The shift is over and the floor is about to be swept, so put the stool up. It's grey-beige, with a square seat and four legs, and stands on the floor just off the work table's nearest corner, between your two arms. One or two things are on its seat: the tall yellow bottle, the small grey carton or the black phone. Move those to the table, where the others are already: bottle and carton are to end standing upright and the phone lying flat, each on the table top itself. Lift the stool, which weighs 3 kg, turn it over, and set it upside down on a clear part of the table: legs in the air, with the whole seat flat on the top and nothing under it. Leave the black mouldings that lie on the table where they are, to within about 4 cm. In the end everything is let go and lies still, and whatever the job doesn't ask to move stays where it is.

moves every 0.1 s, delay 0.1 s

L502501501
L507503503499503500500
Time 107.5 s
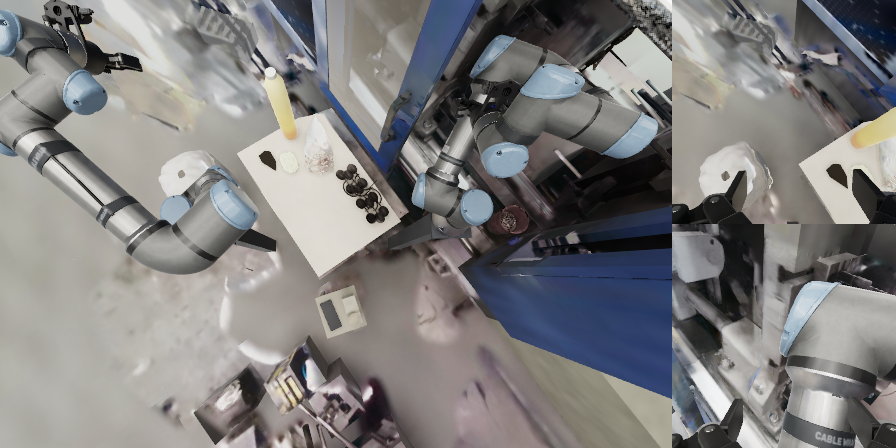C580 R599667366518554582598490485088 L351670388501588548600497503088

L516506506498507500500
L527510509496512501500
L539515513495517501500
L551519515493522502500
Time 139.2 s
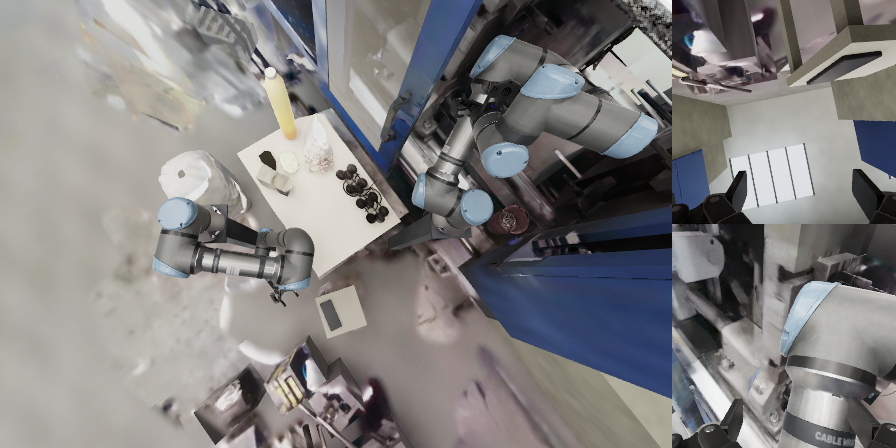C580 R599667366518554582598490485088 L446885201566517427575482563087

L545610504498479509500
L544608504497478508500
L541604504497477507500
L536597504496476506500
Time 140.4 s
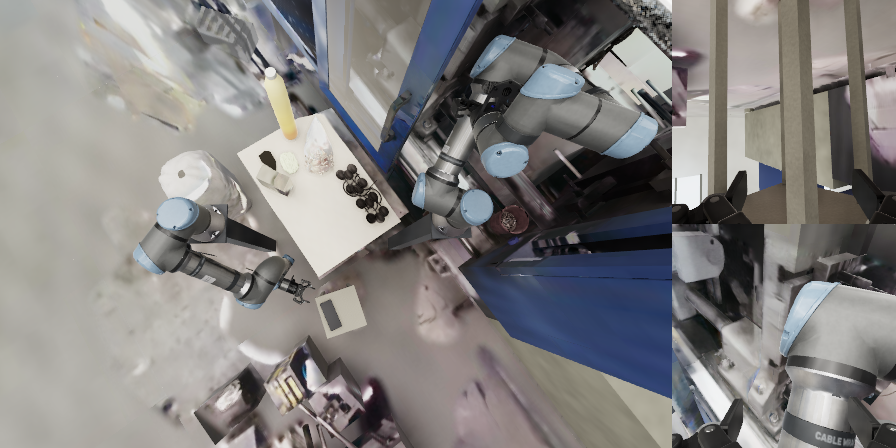C580 R599667366518554582598490485088 L468943204591523466535498594087

L501511502499494500500
L500506501499497500500
L500503501
hold
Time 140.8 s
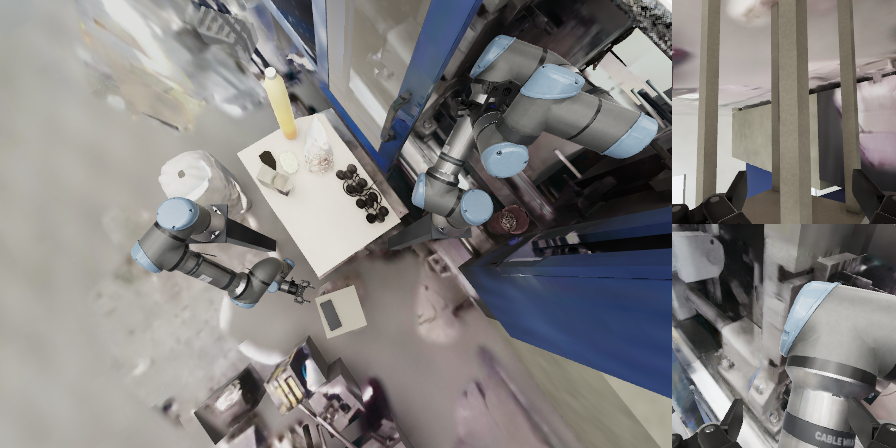C580 R599667366518554582598490485088 L468946204593523470531499595087

hold
hold
hold
hold
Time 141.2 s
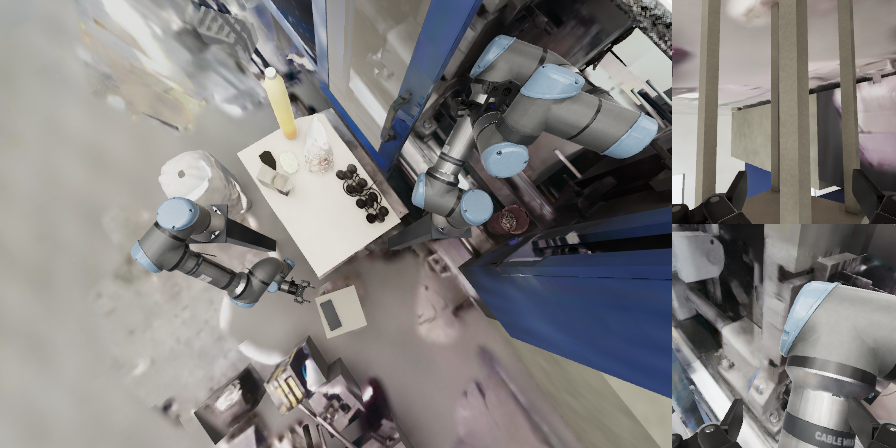C580 R599667366518554582598490485088 L468946205593523470531500595087

R500500496
R499500484500502498500
R498501465499505497500
R495504442499508494500
R490509420498511492500
R483518402497514490500
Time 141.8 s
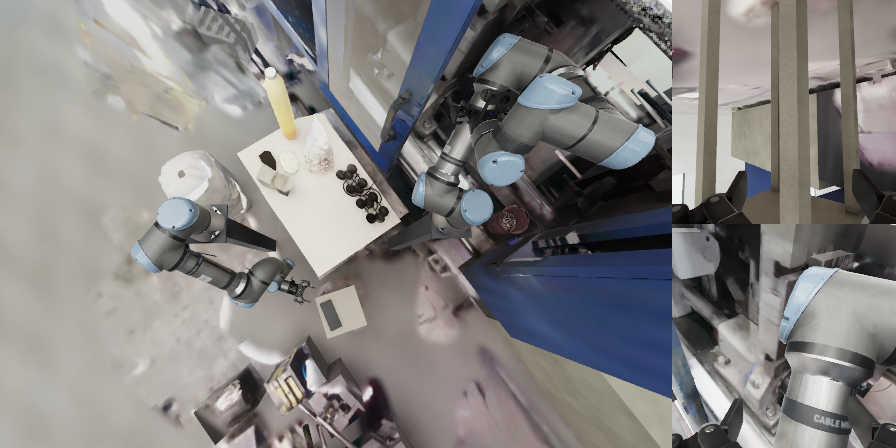C580 R599667356524554581597486481088 L468946205593523470531500595087

R475530388496516488500
R465545380495519487500
R470540407496515490500
R463553408496516490500
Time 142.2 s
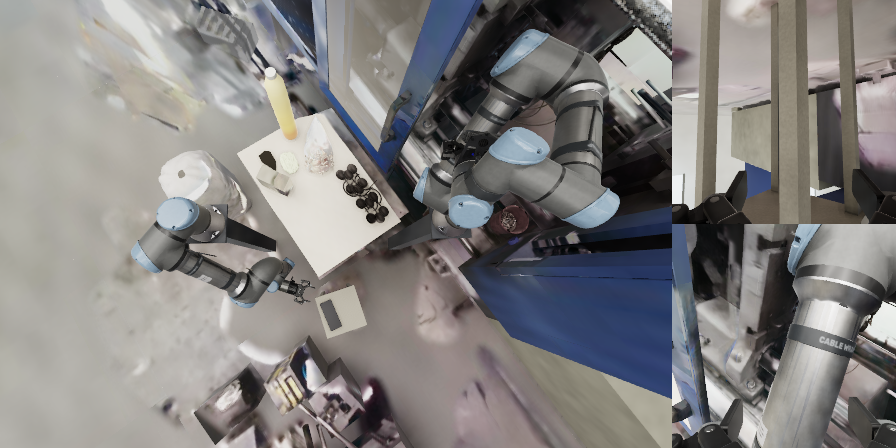C580 R593674329539554575592476468088 L468946205593523470531499595087

R457566411495517489500
R449582409494519488500
R458569430495515491500
R455580436494515491500
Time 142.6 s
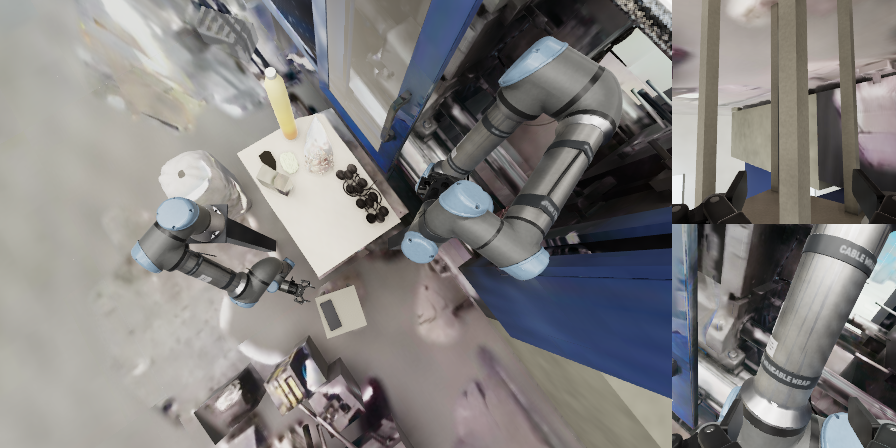C580 R583689308554552566584467457088 L468946205593523470531499595087

R455587444493516491500
R454596449492516491500
R456599457492516491500
R461594466493515492500
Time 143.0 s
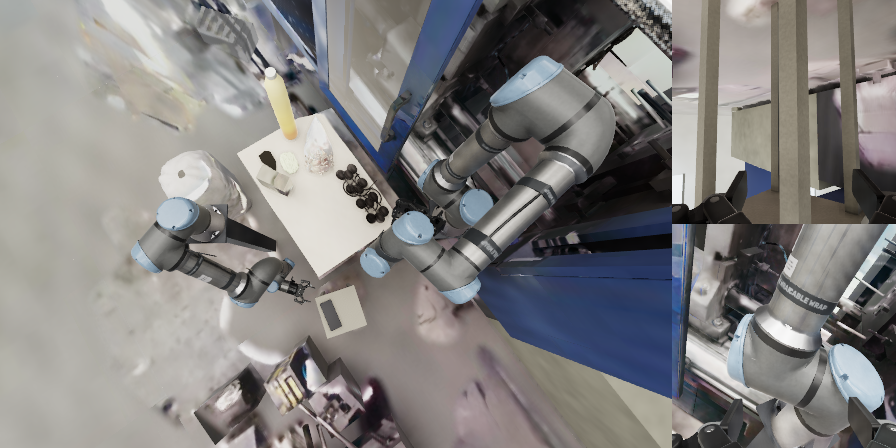C580 R572710294566552555575458449088 L468946205593523470531500595087

R469581476494513494500
R478562485495510495500
R487541491497506497500
R493524495498504498500
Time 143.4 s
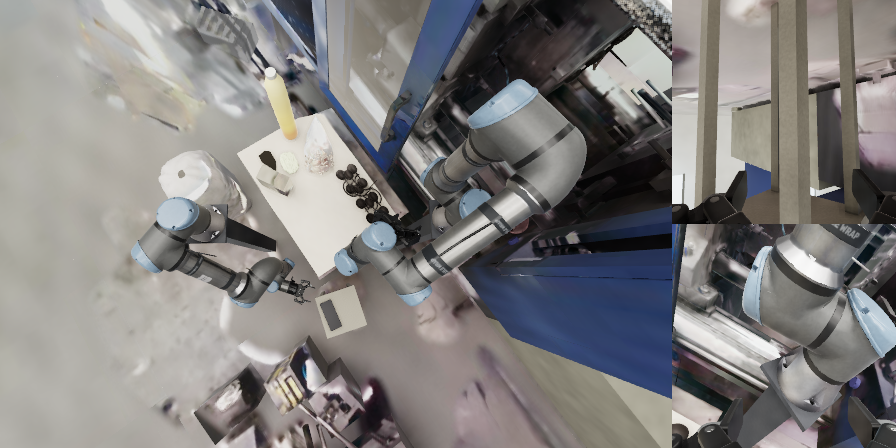C580 R565728289573551546568452444088 L468946205593523470531499595087

R497513498
R499506499
R500503500
hold
